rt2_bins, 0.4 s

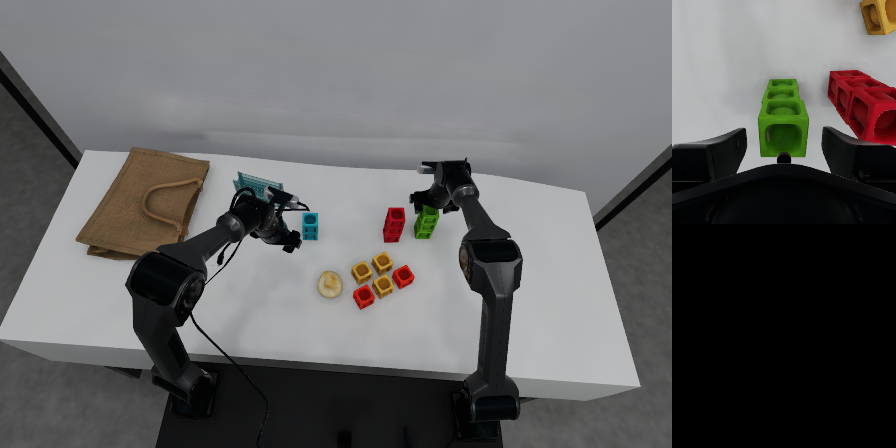R 508 -234 137, 16 2 -99, -7 100 1, 70. L 359 164 175, 24 -9 -97, 36 93 1, 66. Camera -121 2 1101, 50 2 -86, 7 -100 2

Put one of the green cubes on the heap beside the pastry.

0 127 128 119 128 130 129 77 128 128 128 128 128 128 83
